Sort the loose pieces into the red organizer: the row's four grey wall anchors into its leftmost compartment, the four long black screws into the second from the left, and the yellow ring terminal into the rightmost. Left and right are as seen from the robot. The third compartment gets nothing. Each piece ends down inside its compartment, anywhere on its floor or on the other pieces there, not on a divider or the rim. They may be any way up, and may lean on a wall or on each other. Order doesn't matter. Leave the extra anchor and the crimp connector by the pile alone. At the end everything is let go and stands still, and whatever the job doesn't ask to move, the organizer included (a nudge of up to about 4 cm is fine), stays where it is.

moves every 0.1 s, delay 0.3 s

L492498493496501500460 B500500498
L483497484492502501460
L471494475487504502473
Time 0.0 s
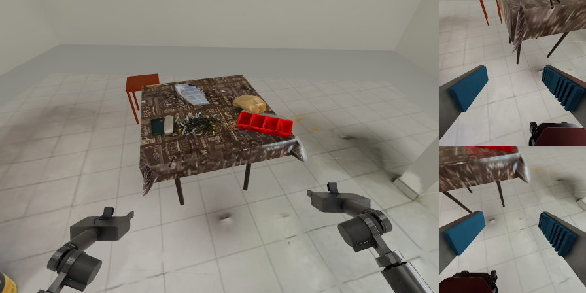C543 R593671366502568573600500498074e598631246 L404685350500567574600500501074e396634229 E500543

L463492468483505503491
L457489463481505503500
L454488461480505503500
L453487461480505503500
L453487461480505502500
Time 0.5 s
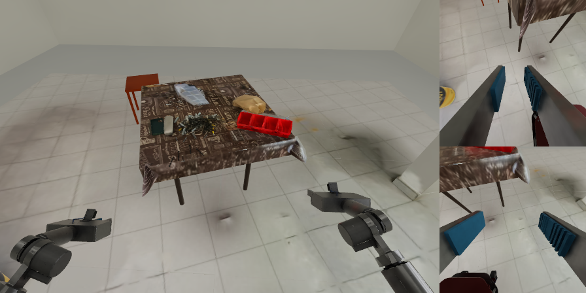C543 R593671366502568573600500497074e599631246 L389681336502584555600500496025e379628232 E500543

L453487461480505502500
L453486461480505503500
L457487464481504502500
L460488468483504502500
L470492477488503502500
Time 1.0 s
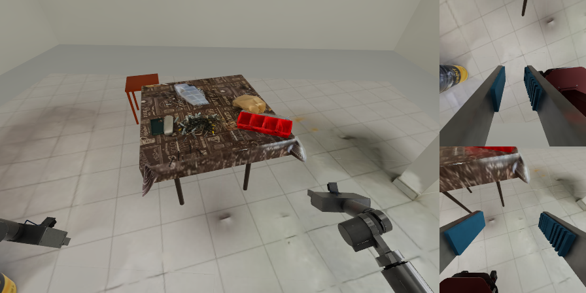C543 R593672366502568573600500498074e599631246 L365674315502598520599501486025e357614238 E500543

L480495484492502501500
L490498492496501500500
L496500498
L499502499
L499502499
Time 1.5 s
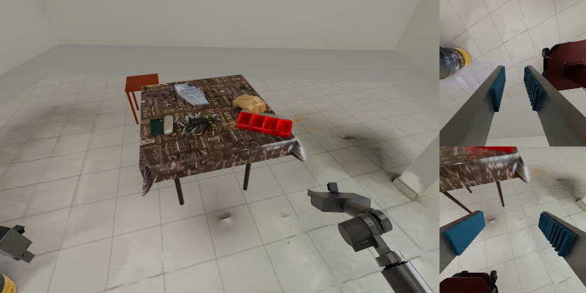C543 R593672366502568573600500498074e599631246 L352669304501600500598499482025e349604242 E500543

L499502499
L498501499
L498501499
L499502499
L499502499
L499502499
L499502499
L499502499
L498501499
L499501500
hold
B504498499
B509495498
B513493497
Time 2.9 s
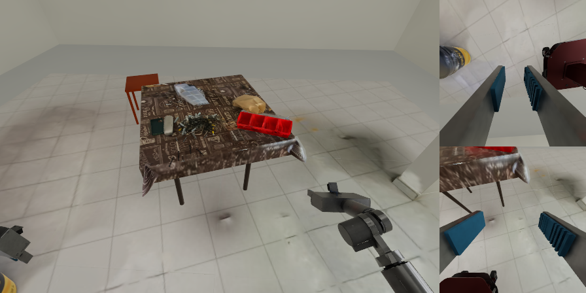C543 R593672366502568573600500497074e599631247 L351670304501600500598499482025e349604243 E500543

B516491496
B516490495
B516489495
B516489496
B516489496
B516489496
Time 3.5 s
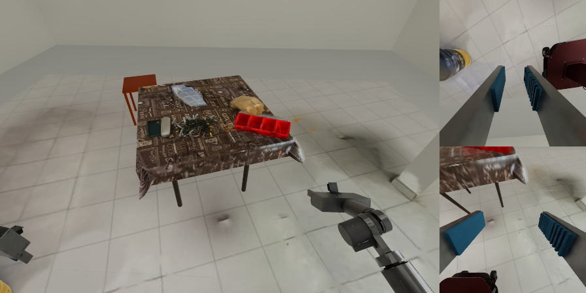C543 R595669367502568573600500497074e599629248 L353667308501600500598499481025e349601245 E500543

B516490495
B516490495
B516490495
B516489495
B516489496
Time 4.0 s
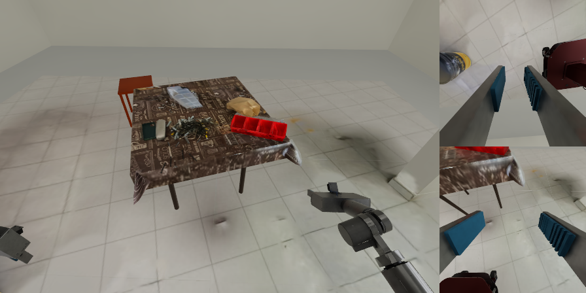C543 R601673368502568573600500497074e606632249 L359671308501600500598499482025e356605245 E500543

B516489496
B516489495
B516489495
B517489495
B517490496
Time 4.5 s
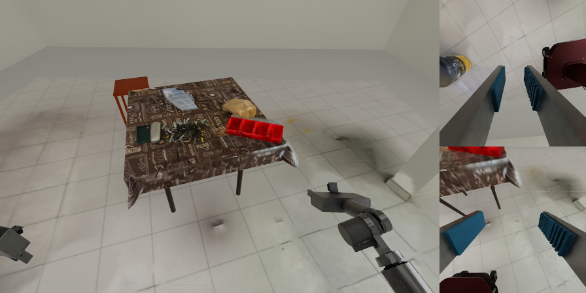C543 R600671369501568573600500498074e606631250 L359669307501600500598499483025e357603244 E500543

B517490496
B516490496
B516489495
B516489495
B516489496
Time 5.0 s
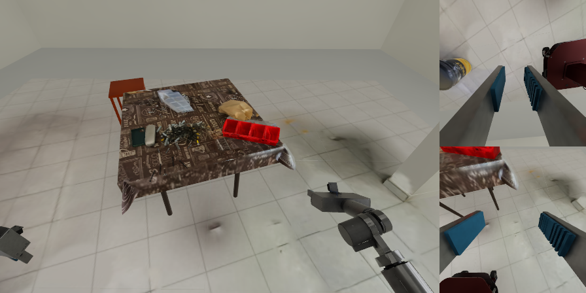C543 R596670368503568573600500496074e601629249 L354668310501600500598499481025e351602247 E500543

B516489495
B516489495
B516490496
B516490496
B516490495
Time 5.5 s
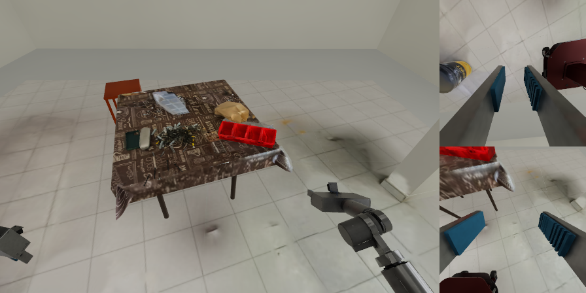C543 R597670368503568573600500496074e601630248 L355668310501600500598499481025e351602247 E500543

B516489495
B516489495
B517489495
B517489496
B517490496
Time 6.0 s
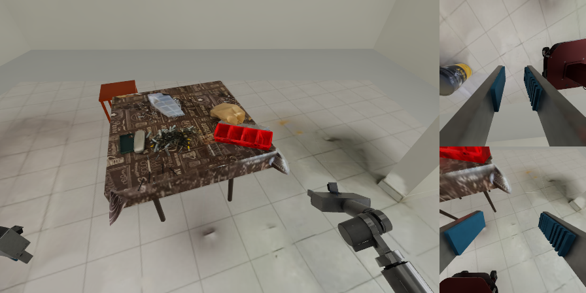C543 R597671368502568573600500497074e602630249 L355669308501600500598499482025e352603245 E500543

B516490496
B516490496
B516489495
B516489495
B516489495
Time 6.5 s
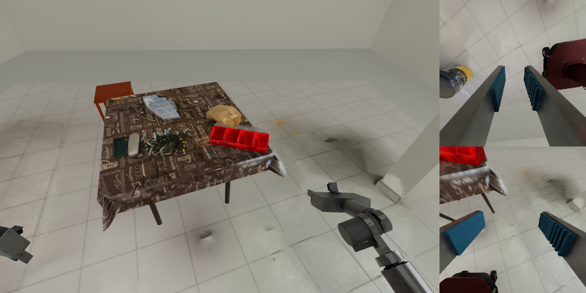C543 R597670365503568573600500495074e600629246 L354668309501600500598499480025e350602247 E500543

B516489495
B516490495
B516490496
B517490496
B516489496
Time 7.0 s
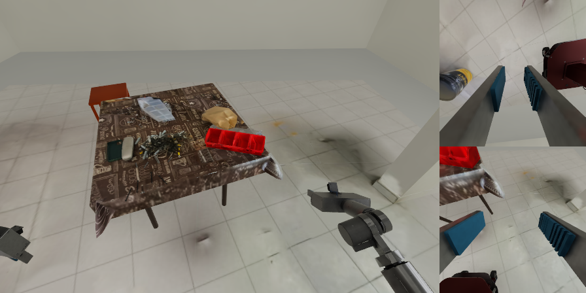C542 R597667369502568573600500497074e602627250 L355666308501600500598499482025e353600245 E500543

B517489495
B516489495
B516489495
B516490496
B516490496
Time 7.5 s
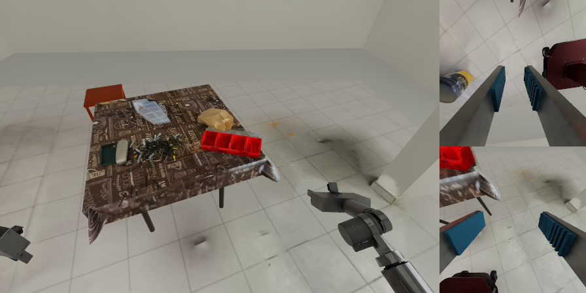C543 R597669369502568573600500498074e603628250 L356667307501600500598499482025e353601244 E500543

B517490495
B517489495
B517489495
B516489496
B516489496
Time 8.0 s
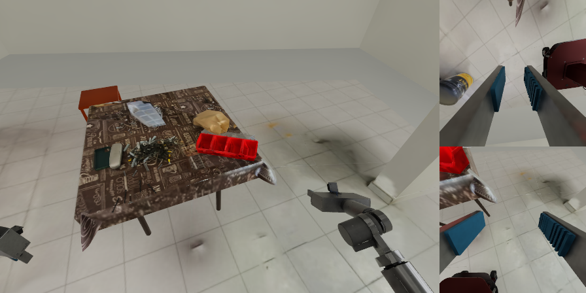C543 R598673367503568573600500496074e602632248 L355671309501600500598499481025e352605246 E500543

B516490496
B516490496
B517490495
B516489495
B517489495
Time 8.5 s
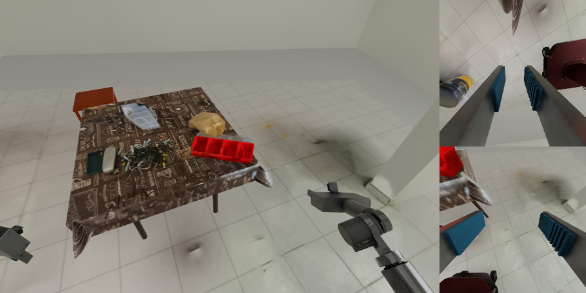C543 R596669367503568573600500496074e600629247 L354667310501600500598499480025e350601247 E500543

B516489495
B517489496
B516490496
B516490496
B516490495
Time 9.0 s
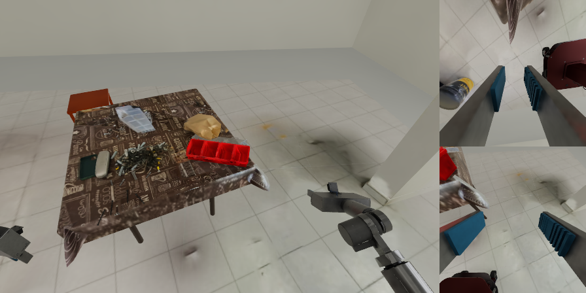C543 R597670368502568573600500497074e602630249 L355668309501600500598499481025e352602246 E500543

B516489495
B517489496
B517489495
B517490495
B517490496
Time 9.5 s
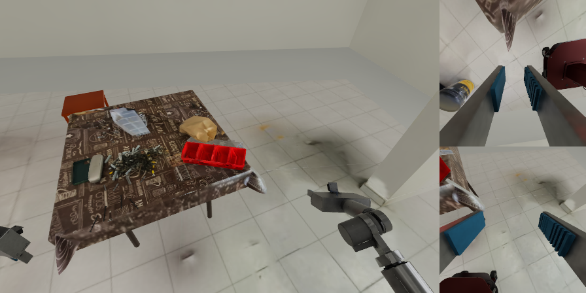C543 R597669367503568573600500496074e601628247 L354667308501600500598499481025e351601245 E500543

B516490496
B516489496
B516489495
B516489495
B517489495
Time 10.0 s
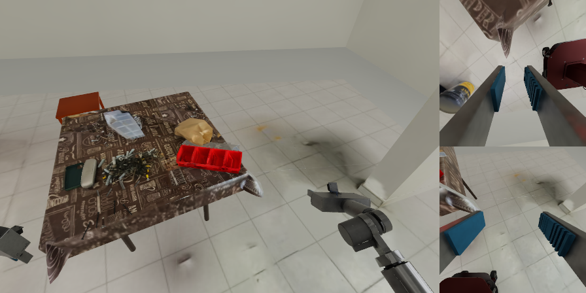C543 R595670367502568573600500498074e601630248 L354669305501600500598499482025e352603242 E500543

B517490495
B517490496
B516490496
B516489495
B516489495
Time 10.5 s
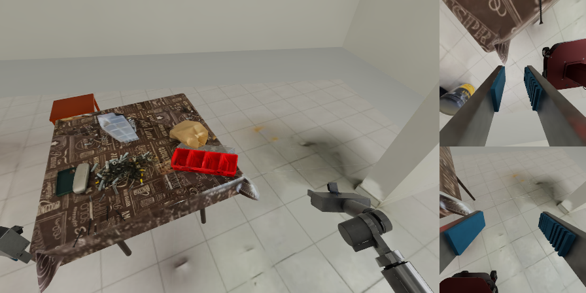C542 R598666368502568573600500497074e603625249 L356664309501600500598499481025e353598246 E500543

B516489496
B517490496
B517490496
B517490495
B517489495
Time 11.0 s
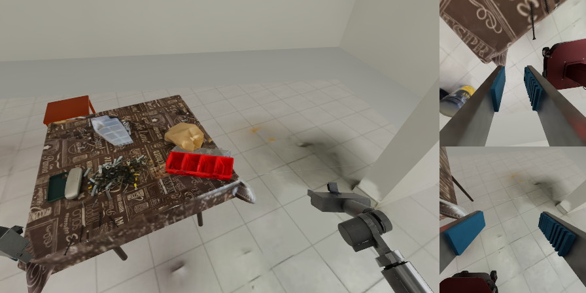C542 R592667372503568573600500496074e596626253 L350665314501600500598499481025e346599252 E500543

B516489495
B516489495
B516490496
B516490496
B517490496
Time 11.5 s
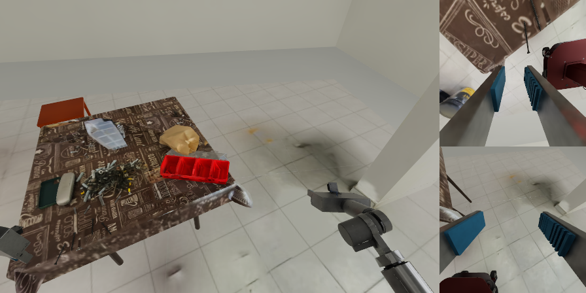C543 R598669368503568573600500496074e603628249 L356667310501600500598499481025e353601247 E500543

B517490495
B517489495
B517489495
B516489496
B516490496
